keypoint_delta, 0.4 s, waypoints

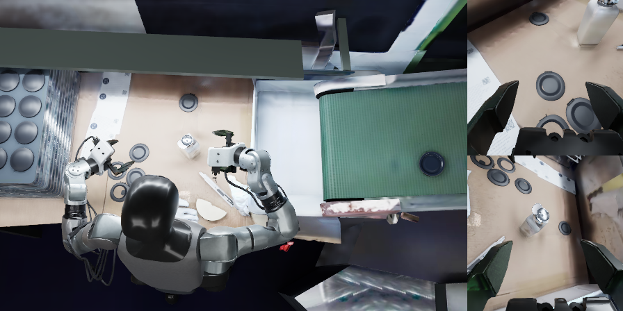R -52 1197 350, -68 62 39, 9 -46 89, 81. L -338 1314 369, 65 54 53, 63 -1 -77, 81. Camera 1399, 0 96 26, 100 0 0

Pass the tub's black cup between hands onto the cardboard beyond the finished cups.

R499500500501502496503498504 L499496500504498494501499502
